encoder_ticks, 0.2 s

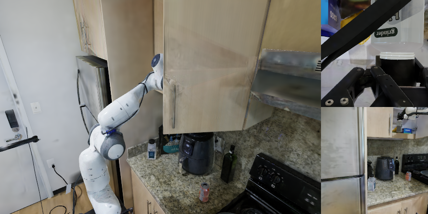R joints 0 -5 0 -73 -10 140 10, 671 -17 810, 93 -11 -34, 12 99 1, 48. Camera -156 -664 1048, 57 72 -40, 79 -62 0
2050,1996,2045,1213,1933,3637,2161,48

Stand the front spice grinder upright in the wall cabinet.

2047,2110,2043,1362,1966,3615,2119,7
